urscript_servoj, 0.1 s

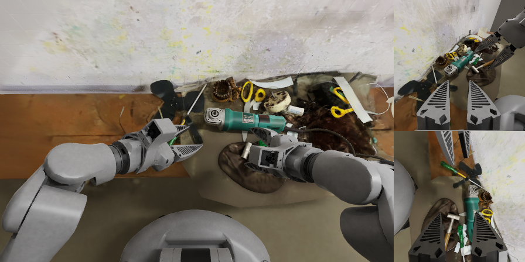R joints -18 -45 -54 -93 -11 -39 63, 525 -167 148, 41 25 -88, 91 -12 39, 97. L joints 26 24 33 -83 -7 55 -50, 542 15 179, 40 -59 -70, -83 -56 0, 58. Base. Camera 351 7 758, 35 -2 -94, 0 -100 2
servoj([-0.3227, -0.7854, -0.9357, -1.6301, -0.1942, -0.6840, 1.0940]) # right
rq_move(50) # right
servoj([0.4572, 0.4197, 0.5776, -1.4494, -0.1207, 0.9681, -0.8740]) # left
rq_move(131) # left
set_base([0.000, 0.000, 0.0000])

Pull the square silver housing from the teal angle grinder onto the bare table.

rq_move(133) # left
set_base([0.009, -0.004, 0.0006])
